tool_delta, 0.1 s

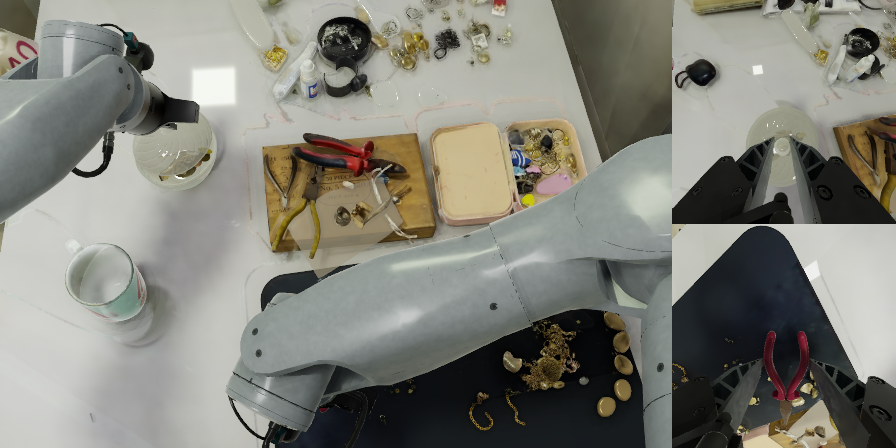R -16 782 165, 8 98 15, -90 0 44, 49. L -236 740 503, 5 91 42, 99 -1 -10, 18. Camera 830, 0 90 43, 100 0 0

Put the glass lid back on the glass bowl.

R500500500500500500458 L497501510500500501482
